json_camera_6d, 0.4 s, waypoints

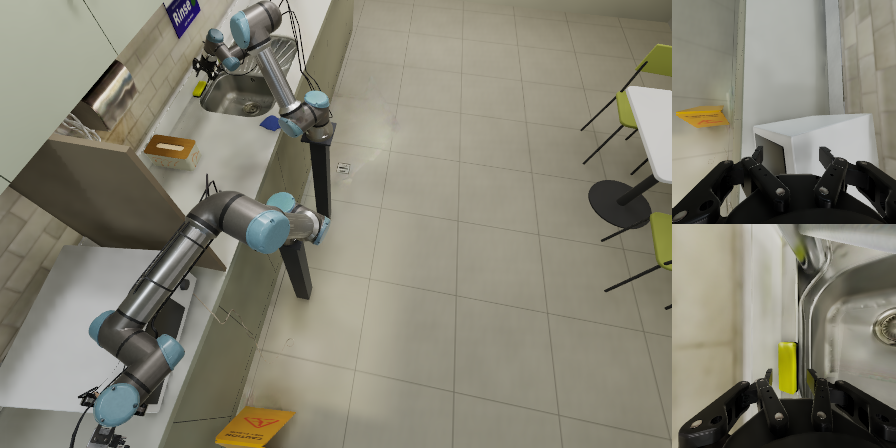R -751 -824 1842, -52 32 79, 83 40 38, 58. L -595 487 879, -52 41 75, -84 -40 -36, 88. Camera 1293, 0 -49 -87
{"right": {"position": [-0.751, -0.824, 1.842], "rotation": [0.191, -0.858, 0.477, 0.832, 0.399, 0.384], "gripper": 0.058}, "left": {"position": [-0.595, 0.487, 0.879], "rotation": [-0.156, 0.818, -0.553, -0.840, -0.405, -0.362], "gripper": 0.088}}

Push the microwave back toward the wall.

{"right": {"position": [-0.751, -0.824, 1.843], "rotation": [0.193, -0.858, 0.477, 0.832, 0.401, 0.384], "gripper": 0.058}, "left": {"position": [-0.541, 0.488, 0.877], "rotation": [-0.154, 0.819, -0.552, -0.842, -0.401, -0.360], "gripper": 0.088}}
